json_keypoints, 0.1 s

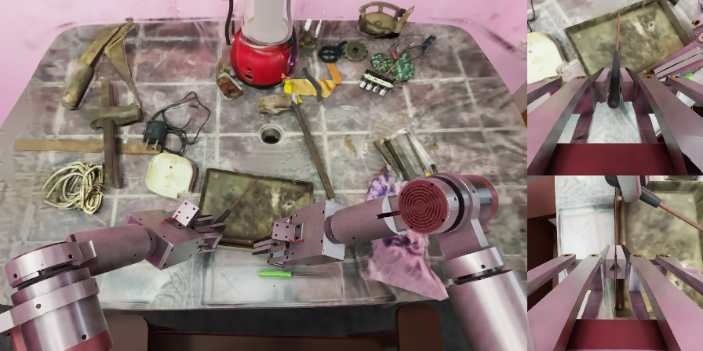R 519 -48 23, 7 52 -85, 99 -13 0, 2. L 556 42 47, 37 -34 -87, -57 -82 8, 16. Camera 355 -44 705, 42 -1 -91, -1 -100 1
{"right": {"points": [510.4, -110.5, 124.8, 507.8, -46.6, 22.7, 529.5, -49.4, 22.7]}, "left": {"points": [511.3, 82.5, 150.6, 545.6, 27.4, 48.1, 565.9, 56.7, 45.4]}}

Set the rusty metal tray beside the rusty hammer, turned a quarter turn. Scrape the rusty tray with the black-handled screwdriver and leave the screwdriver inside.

{"right": {"points": [508.5, -111.2, 123.0, 505.8, -47.5, 20.9, 525.7, -50.0, 20.7]}, "left": {"points": [521.0, 82.1, 142.1, 559.2, 29.5, 40.7, 572.9, 44.0, 40.3]}}
